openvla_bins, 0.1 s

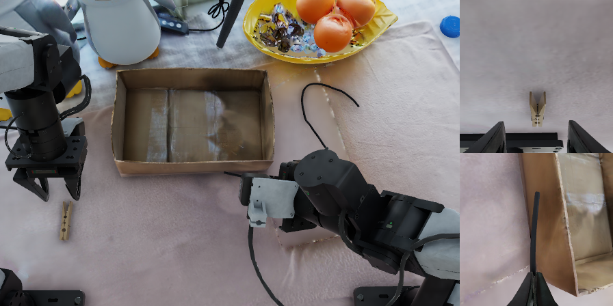R 62 45 679, -54 -21 81, 10 -98 -19, 3. L -271 63 675, -3 77 63, 100 -2 6, 46. Camera 709, 5 -36 -93

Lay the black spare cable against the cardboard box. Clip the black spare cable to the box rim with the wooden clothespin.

128 128 128 128 128 128 0 128 130 130 128 128 128 119
